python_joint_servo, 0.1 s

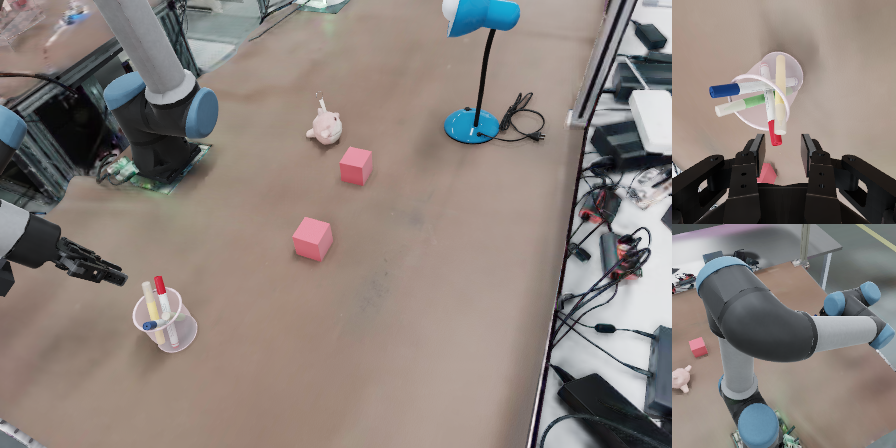R joints -263 -82 112 -104 -63 19, 292 -401 171, 42 30 -86, -89 33 -32, 33. Camera 882 -603 762, -34 56 -76, 90 42 -11
arm.servo_j([-4.598, -1.438, 1.960, -1.812, -1.103, 0.333])
arm.gripper.move(0.033)

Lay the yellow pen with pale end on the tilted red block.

arm.servo_j([-4.596, -1.434, 1.966, -1.822, -1.100, 0.337])
